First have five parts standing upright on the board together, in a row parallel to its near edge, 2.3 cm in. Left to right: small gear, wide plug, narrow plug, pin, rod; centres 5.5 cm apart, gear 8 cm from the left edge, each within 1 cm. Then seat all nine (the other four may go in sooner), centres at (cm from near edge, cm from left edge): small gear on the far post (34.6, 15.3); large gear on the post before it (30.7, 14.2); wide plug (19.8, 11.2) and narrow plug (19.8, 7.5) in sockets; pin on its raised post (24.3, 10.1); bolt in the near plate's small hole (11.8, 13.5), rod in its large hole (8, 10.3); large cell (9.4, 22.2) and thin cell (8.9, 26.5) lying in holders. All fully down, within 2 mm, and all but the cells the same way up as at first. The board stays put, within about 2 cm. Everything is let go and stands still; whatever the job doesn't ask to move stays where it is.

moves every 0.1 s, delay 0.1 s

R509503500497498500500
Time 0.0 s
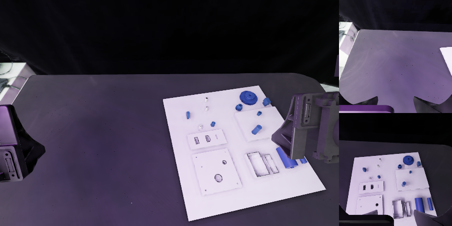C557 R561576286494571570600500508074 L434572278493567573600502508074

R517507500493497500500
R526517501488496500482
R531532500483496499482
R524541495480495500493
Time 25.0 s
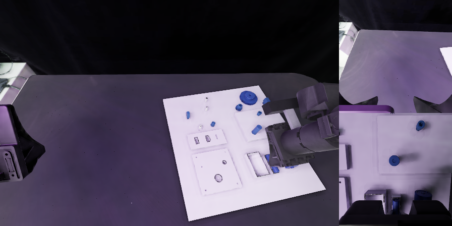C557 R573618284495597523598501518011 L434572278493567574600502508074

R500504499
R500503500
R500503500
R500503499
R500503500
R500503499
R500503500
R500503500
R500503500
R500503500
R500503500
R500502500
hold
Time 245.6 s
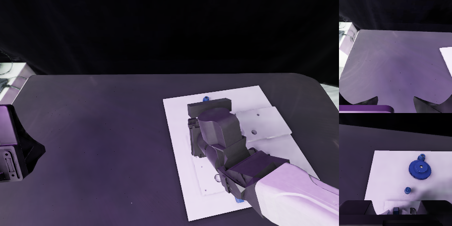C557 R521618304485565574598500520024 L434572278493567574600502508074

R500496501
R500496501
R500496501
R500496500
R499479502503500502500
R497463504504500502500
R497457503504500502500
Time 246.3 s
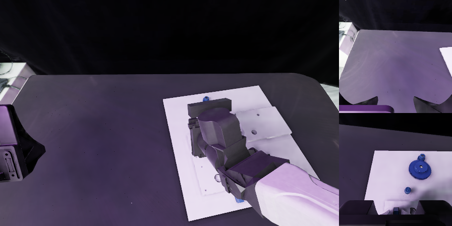C557 R522618304485565574598500520023 L434572278493567574600502508074

R498453503504500503500
R505462491502500501500
R513476476498500499500
R522485464497501498505
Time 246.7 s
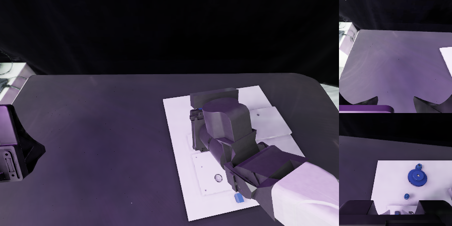C557 R521607305483561577598502520023 L434572278493567574600502508074

R530493456496502498505
R531500456495502498500
R530502457496502498505
R529501457497502498505
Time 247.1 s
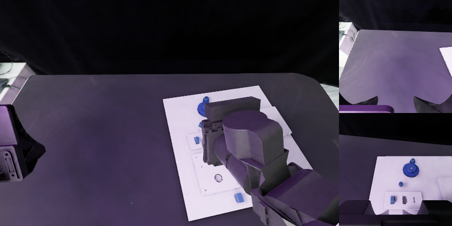C557 R528604293484562577598502519029 L434572278493567574600502508074

R527501457497501498500
R526502456497501498500
R527504456497501498500
R526507456497501498500
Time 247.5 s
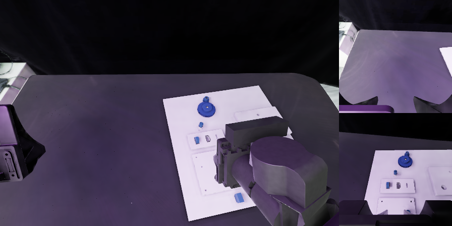C557 R534602282484561578598502519032 L434572278493567574600502508074

R527509455496501498500
R527511456496501498500
R525512459495501497500
R522516463495501497500
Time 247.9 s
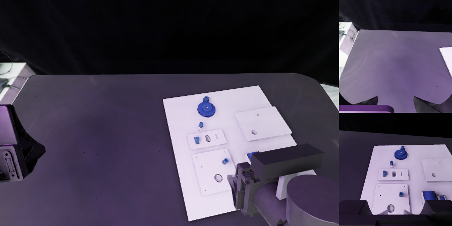C557 R540602271484559579598503518032 L434572278493567574600502508074

R518519468494501497500
R517520471494501497500
R514517478494501497500
R510517486495501497500
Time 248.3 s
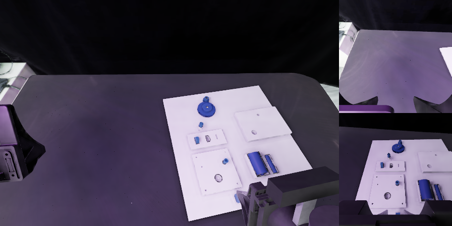C557 R543604264484560578598502518032 L434572278493567574600502508074

R507518491495501497500
R506520493495501497500
R505519496496501498500
R504516498498501499500
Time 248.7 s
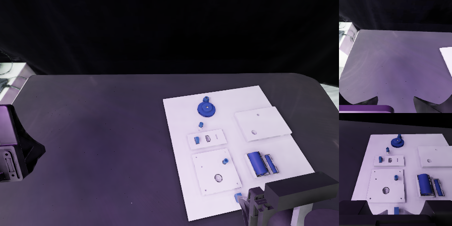C557 R544609262485564576598501518032 L434572278493567574600502508074

R503510500
R500505500500500500500
R497502500501498500500
R497501499
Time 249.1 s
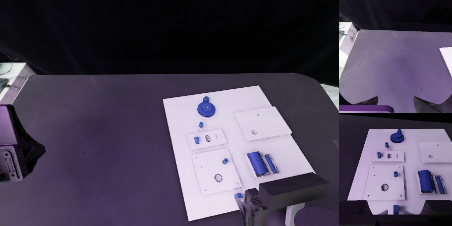C557 R544611262486565575598500518032 L434572278493567574600502508074

R498501499
hold
hold
hold
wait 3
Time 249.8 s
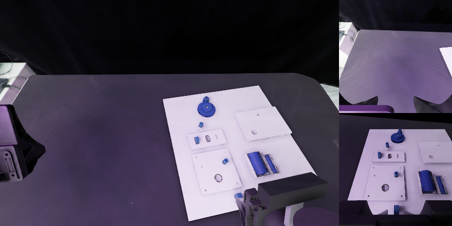C557 R544611262485565575598500519032 L434572278493567574600502508074

hold
R500498501
R500498501
hold
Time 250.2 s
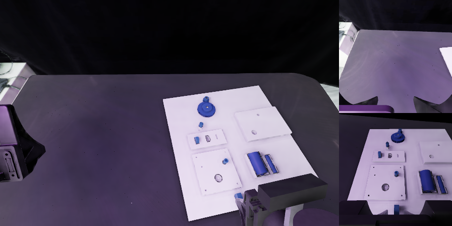C557 R544611262485564575598501519032 L434572278493567574600502508074

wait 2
R503502502500501500500
R505505504500503500500
R504507504
R504509504
R505511504499503499500
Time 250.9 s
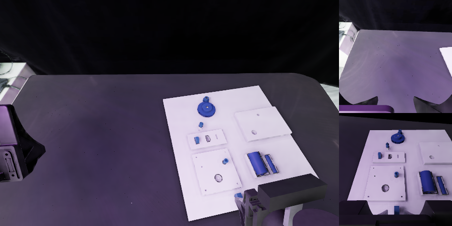C557 R544612263485563576598501519032 L434572278493567574600502508074

R504511505499503500500
R504510505
R504509505
R503509504
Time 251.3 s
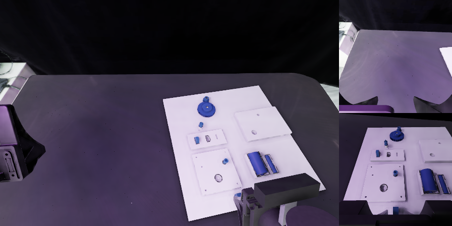C557 R544615264486564576598501518032 L434572278493567574600502508074

R503509503
R503508502
R503505502
R500503501499501500500
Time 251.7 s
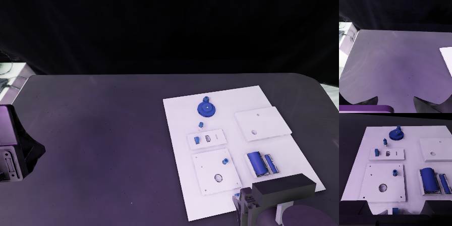C557 R544617264486563576598501517032 L434572278493567574600502508074

R498503500499499500500
R499504499
R499504499
R500504499
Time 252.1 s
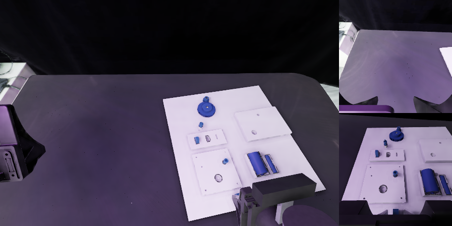C557 R544616264486563577598501517032 L434572278493567574600502508074

R500504499
R500504499
R500504499
R500504499
R500504499
R500503499
R500502499
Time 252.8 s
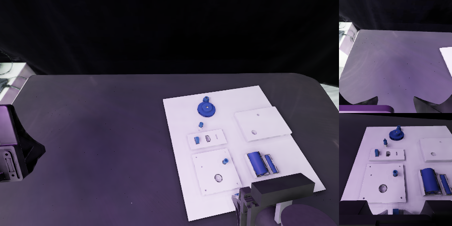C557 R544617264486564576598501517032 L434572278493567574600502508074

hold
hold
R501501500500500499468
R501501500500500499468
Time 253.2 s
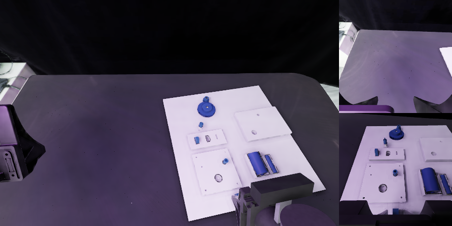C557 R544617264486564576598501517018 L434572278493567574600502508074

R500501500500500500482
R500501499499500500492
R500501499499500500492
R500501499499500500492
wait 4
R500488501501500500492
R499475502503500501492
R498471507501499500492
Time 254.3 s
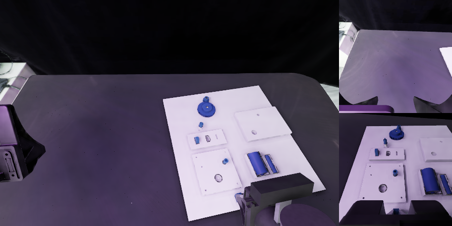C557 R544617264486564576598501517009 L434572278493567574600502508074

R497468513499498499492
R493468524499498499492
R492473530500498500492
R492475534501499500492
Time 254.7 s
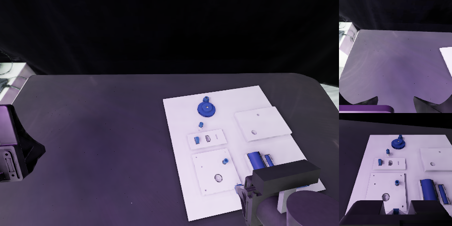C557 R542608270485563576598500519009 L434572278493567574600502508074

R494479525
R491477531503499501492
R490477538504499502492
R488476544504500502492
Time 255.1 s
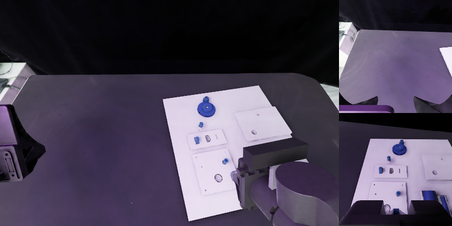C557 R540607278485565574598500520009 L434572278493567574600502508074

R487476549506500502492
R486476551507499503492
R487478551507499502492
R487482552507500502492
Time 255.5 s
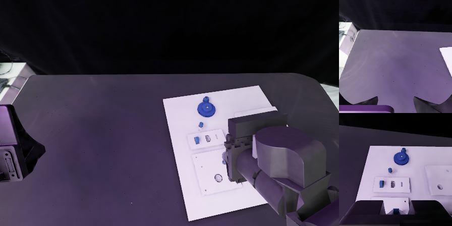C557 R536605290485565574598500520009 L434572278493567574600502508074

R486486552507499502492
R488488548506500503492
R491494540506500503492
R493497533506500502492
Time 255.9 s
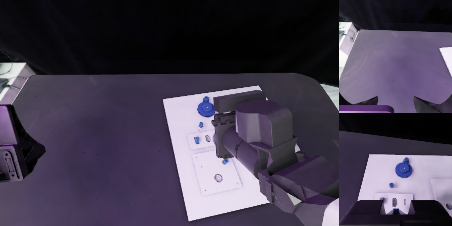C557 R532607302485565575598500520009 L434572278493567574600502508074

R494498528506500502492
R497499520505500502492
R498496515505500502492
R500495512505500502492
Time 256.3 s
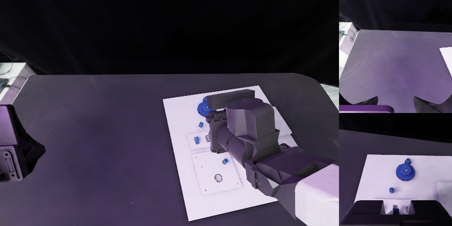C557 R531611305485565575598500520009 L434572278493567574600502508074

R501498509503500501492
R502503506
R504507503
R504507502
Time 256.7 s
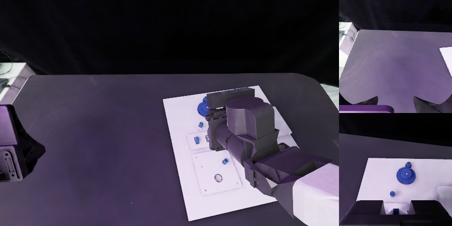C557 R530610306484563576598500521009 L434572278493567574600502508074

R502506501500501500492
R500503501500503500492
R500502501
hold
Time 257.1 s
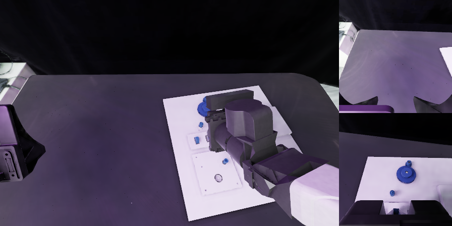C557 R530612306484563576598500521009 L434572278493567574600502508074

R501501502
R501501502
R501501502
R501501502
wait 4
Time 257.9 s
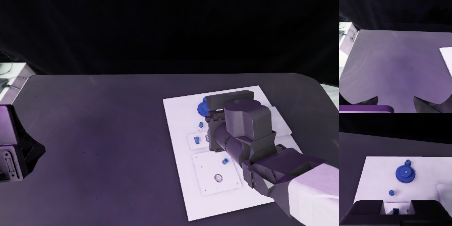C557 R531612306486563576598500519009 L434572278493567574600502508074

hold
hold
hold
hold
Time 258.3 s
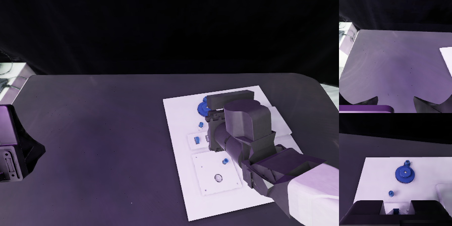C557 R531612306486563577598500518009 L434572278493567574600502508074

R499502500
R499505499499500501492
R500508499498500500492
R500510498
R501511497497500499492
R501510497497500499492
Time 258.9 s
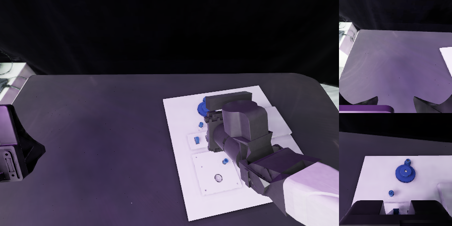C557 R530614306486564576598500518009 L434572278493567574600502508074

R500508498
R500506499
R500505500
R500504501
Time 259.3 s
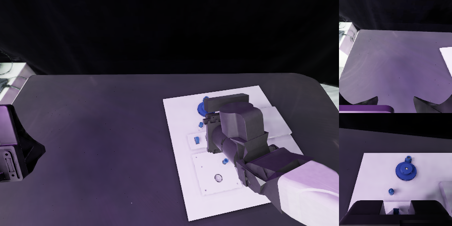C557 R530617306487565574598500518009 L434572278493567574600502508074

R500503501
R500505501
R500505500499500500492
R501506499
